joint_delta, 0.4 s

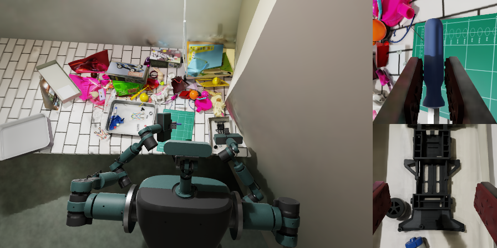R joints 156 -98 51 96 -11 -90 -148, 444 -228 84, 54 5 -84, 10 -100 0, 53. L joints -148 -98 143 -116 1 91 40, 454 83 179, 45 -46 -77, -87 -5 -48, 13. Camera 46 1 1324, 34 1 -94, 6 -100 1

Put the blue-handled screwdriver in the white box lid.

R500500500500500500500499 L452552609479406547652487
